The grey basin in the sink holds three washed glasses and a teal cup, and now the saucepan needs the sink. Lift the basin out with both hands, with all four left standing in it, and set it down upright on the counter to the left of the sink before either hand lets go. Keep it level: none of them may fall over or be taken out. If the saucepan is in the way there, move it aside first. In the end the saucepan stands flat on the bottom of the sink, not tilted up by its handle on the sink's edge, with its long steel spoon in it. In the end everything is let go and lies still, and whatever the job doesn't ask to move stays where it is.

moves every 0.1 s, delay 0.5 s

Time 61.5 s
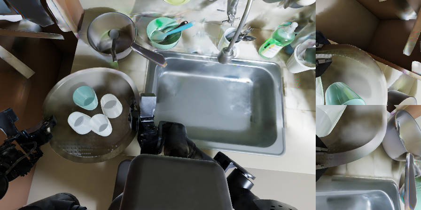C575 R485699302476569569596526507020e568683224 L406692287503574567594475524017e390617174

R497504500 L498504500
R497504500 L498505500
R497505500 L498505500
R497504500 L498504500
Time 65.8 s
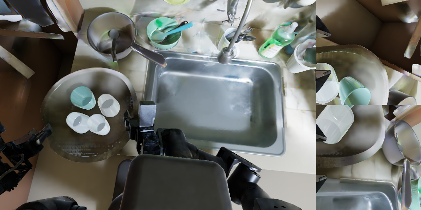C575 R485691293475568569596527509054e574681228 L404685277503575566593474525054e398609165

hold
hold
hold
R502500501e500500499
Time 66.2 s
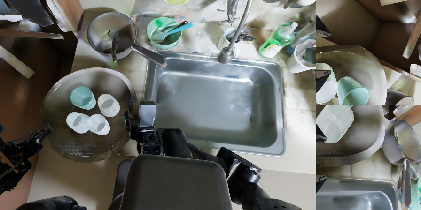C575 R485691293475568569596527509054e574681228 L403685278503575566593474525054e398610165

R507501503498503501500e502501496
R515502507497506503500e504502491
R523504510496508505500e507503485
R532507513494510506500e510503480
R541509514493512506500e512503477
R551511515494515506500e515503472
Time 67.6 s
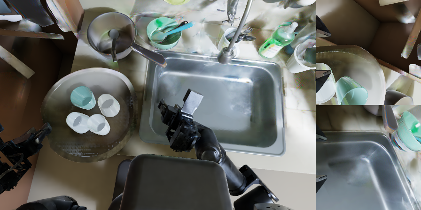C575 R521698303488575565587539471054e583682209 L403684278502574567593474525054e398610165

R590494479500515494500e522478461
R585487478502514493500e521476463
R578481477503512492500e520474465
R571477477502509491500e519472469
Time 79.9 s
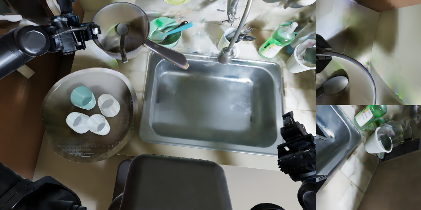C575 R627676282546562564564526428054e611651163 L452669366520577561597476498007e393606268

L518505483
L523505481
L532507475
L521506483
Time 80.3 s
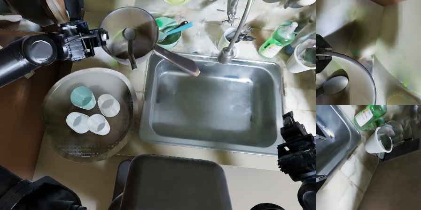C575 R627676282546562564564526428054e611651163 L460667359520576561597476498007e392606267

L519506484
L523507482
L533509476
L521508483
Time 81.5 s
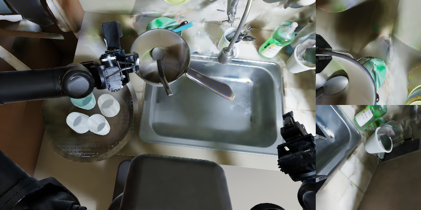C575 R627676282546562564564526428054e611651163 L487672340520576561597475499007e398609274

L514522491
L516527495500502500494
L521535491499503501494
L513524493
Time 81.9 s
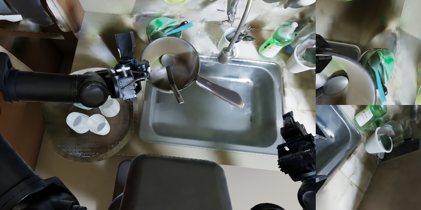C575 R627676282546562564564526428054e611651163 L496677335521576562597475498007e405611280

L514522496
L519526498501501500494
L524532495500503500494
L515523494
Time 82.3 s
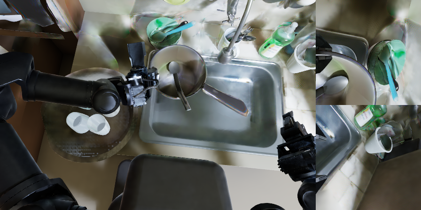C575 R627676282546562564564526428054e611651163 L503686332522576561597475496007e411616284

L517519497
L525520500
L531525498500503501494
L520517497
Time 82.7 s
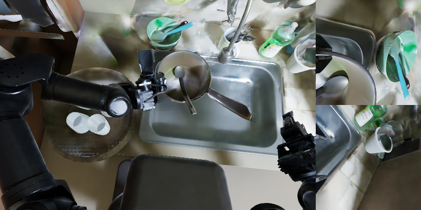C575 R627676282546562564564526428054e611651163 L510695331523576561597475495007e419621287

L519517498
L525521498
L532525496
L520516496
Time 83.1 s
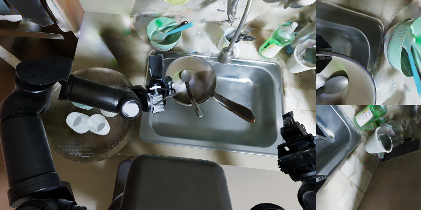C575 R627676282546562564564526428054e611651163 L519703331523577560597476494007e428627290

L519516496500502500494
L524520497
L531525493
L520518494
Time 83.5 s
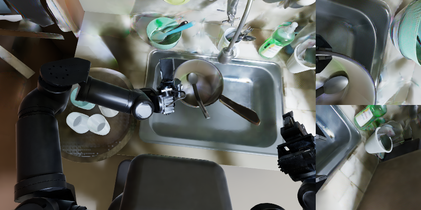C575 R627676282546562564564526428054e611651163 L528710332523577560597476493007e438631291

L513520495e512520492
L511524497e512523490
L512526493
L512520493
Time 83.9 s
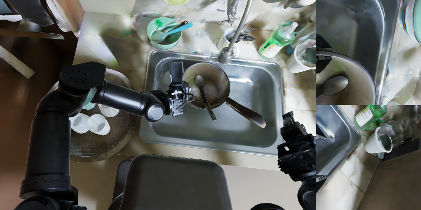C575 R627676282546562564564526428054e611651163 L537716331524576560597476492007e447637290

L509513496
L504512496
L502512496e500514492
L501512496e499515491
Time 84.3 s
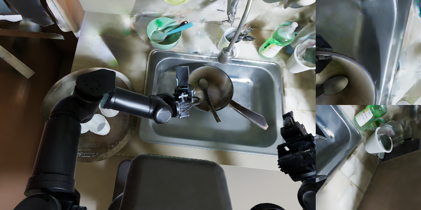C575 R627676282546562564564526428054e611651163 L542724331524577560597476492007e454643288

L500511496
L500510496
L502509496
L503508495
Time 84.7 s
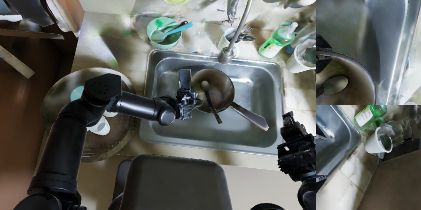C575 R627676282546562564564526428054e611651163 L545729330524576560597476491007e457647285

L501507496
L501505496e498508495
L502503496e498507495
L501503496
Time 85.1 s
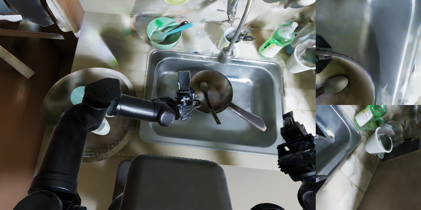C575 R627676282546562564564526428054e611651163 L545732330524577560597476492007e457650283

L500502497
L500501496
L501501496
L501501497
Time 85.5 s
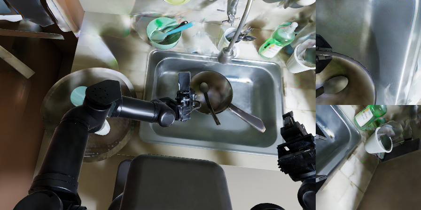C575 R627676282546562564564526428054e611651163 L545734330524576560597476491007e458652282

L501501498
L501501498
L500501498
hold
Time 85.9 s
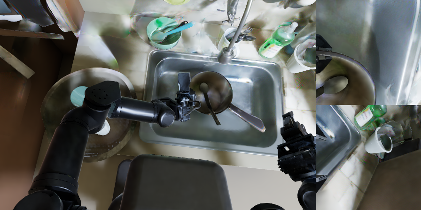C575 R627676282546562564564526428054e611651163 L545734330524577560597476491007e457653282

hold
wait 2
L499501499500500500540
L499500499500500500540
L496493493499500500536
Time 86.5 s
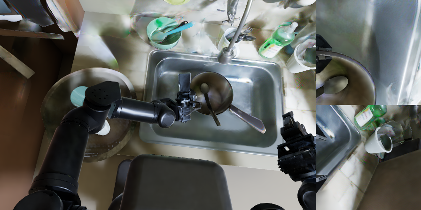C575 R627676282546562564564526428054e611651163 L545734329525577559597476491007e457653282

L493486489499499500517
L494473487500500500506
L495465486
L496457491e481491505
L497455494e483490505
L498458495
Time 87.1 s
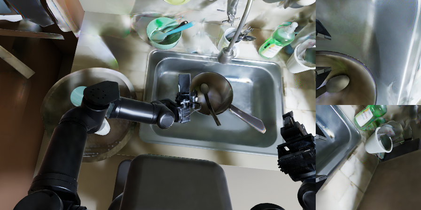C575 R627676282546562564564526428054e611651163 L545732327525577559597476491046e455652282

L499462495
L499478498
L500492500
hold
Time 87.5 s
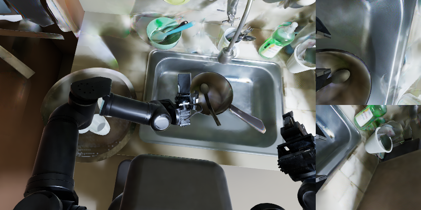C575 R627676282546562564564526428054e611651163 L542718323524577559597476491050e449648285

hold
hold
hold
hold
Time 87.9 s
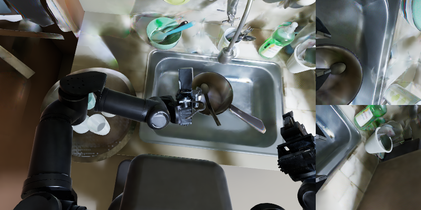C575 R627676282546562564564526428054e611651163 L542706321525576559596475491050e445644287

hold
hold
hold
hold
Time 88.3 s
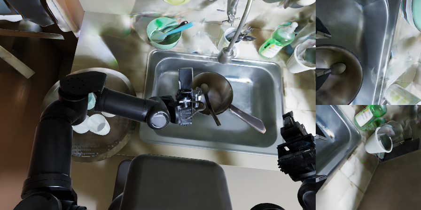C575 R627676282546562564564526428054e611651163 L542706321525576559596475491050e445644287

hold
hold
hold
hold
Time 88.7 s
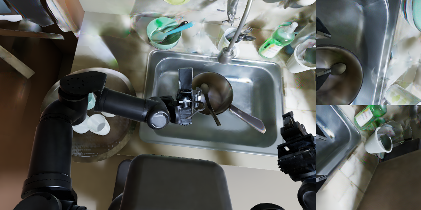C575 R627676282546562564564526428054e611651163 L542706321525577559597476491050e445644287

hold
hold
hold
hold
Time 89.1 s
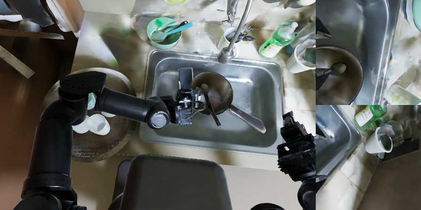C575 R627676282546562564564526428054e611651163 L542706321525577559597476491050e445644287

done
